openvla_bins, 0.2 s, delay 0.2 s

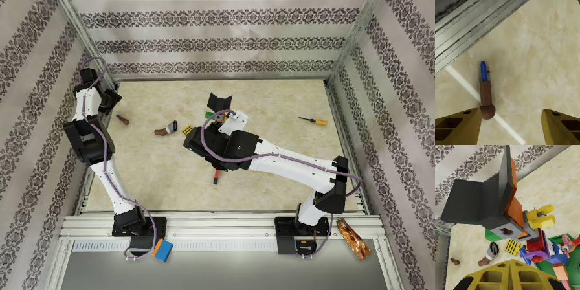R 4 -56 760, -4 -52 85, 82 48 33, 0. L -467 -181 1077, -4 1 100, 62 -78 3, 49. Camera 966, -2 -49 -87

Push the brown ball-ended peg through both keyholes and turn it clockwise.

128 128 128 128 128 128 0 128 129 129 127 129 127 134
